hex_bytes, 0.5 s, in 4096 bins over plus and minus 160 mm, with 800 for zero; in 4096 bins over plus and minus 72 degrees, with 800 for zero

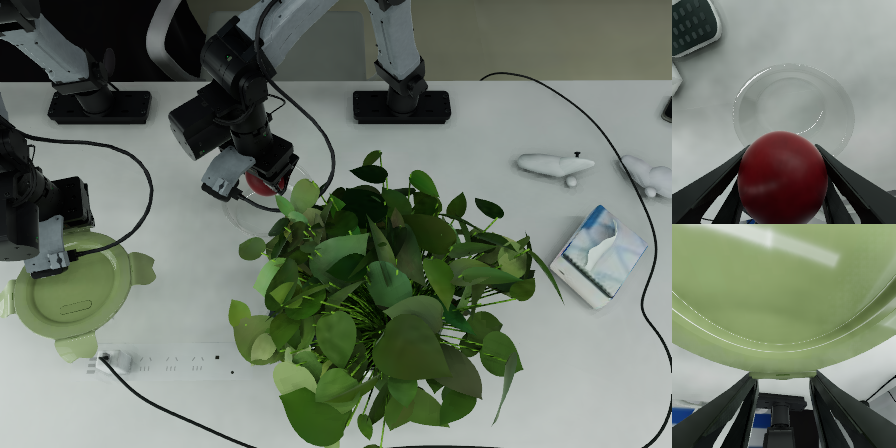R -406 698 355, -4 99 13, -97 -1 -26, 53. L -112 713 448, 8 99 -10, -82 12 56, 64. Camera 834, 1 89 46, 100 -1 0

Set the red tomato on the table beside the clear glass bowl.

80080080080080080098B8017FA7FE8008008005E1
